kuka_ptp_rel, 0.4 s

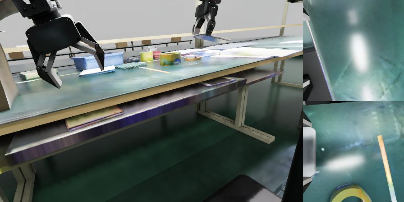R joints -92 -59 106 -132 -69 61 12, 301 -150 124, -3 28 -96, 98 -18 -8, 78. L joints -32 113 -87 -133 87 19 1, 145 377 60, 16 -29 -94, -22 -94 25, 90. Camera -246 418 126, 82 -44 -35, -50 -86 -9

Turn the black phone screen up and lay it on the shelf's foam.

R: PTP_REL {A1 2.47, A2 -8.31, A3 0.01, A4 1.12, A5 4.83, A6 -17.36, A7 9.84}
R: GRIP(37.7)
L: PTP_REL {A1 -1.03, A2 -3.18, A3 -2.43, A4 1.19, A5 -7.68, A6 -9.06, A7 -10.63}
